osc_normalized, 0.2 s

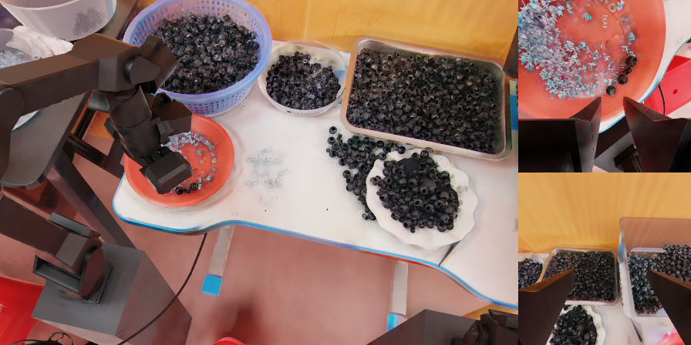R 349 -309 298, 79 -2 -61, -1 -100 2, 86. L 188 236 53, -14 -15 -98, -62 -76 21, 25. Camera -123 -3 712, 47 10 -88, 21 -98 0

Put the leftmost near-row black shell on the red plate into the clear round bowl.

[0.000, 0.000, 0.000, 0.000, 0.000, 0.000, -1.00, -0.010, -0.004, -0.026, 0.000, 0.000, -0.001, 0.43]
